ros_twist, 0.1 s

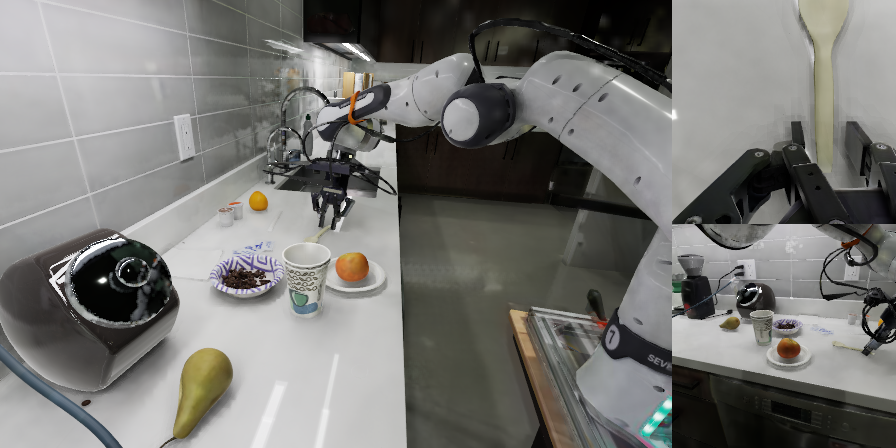R 616 -396 14, 6 42 -91, 99 -16 -1, 37. Camera 368 491 422, 22 -89 -40, -97 -26 4

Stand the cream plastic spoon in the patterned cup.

twist: {linear: {x: 0.000, y: 0.000, z: 0.000}, angular: {x: 0.00, y: 0.00, z: 0.00}}
gripper: {position: 0.033}
